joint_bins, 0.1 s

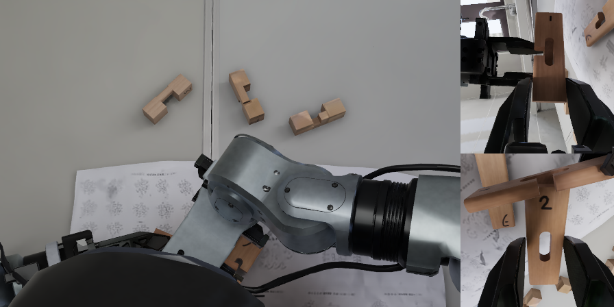R joints -94 -36 84 -12 -5 20 67, 243 14 86, 6 16 -99, 44 88 17, 27. L joints 2 39 2 -7 78 -59 18, 202 70 86, 45 -88 -14, 2 17 -99, 28. Camera 72 -23 737, 34 5 -94, 16 -99 0

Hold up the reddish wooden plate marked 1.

127 130 130 133 125 116 126 0 128 128 128 128 128 128 128 0
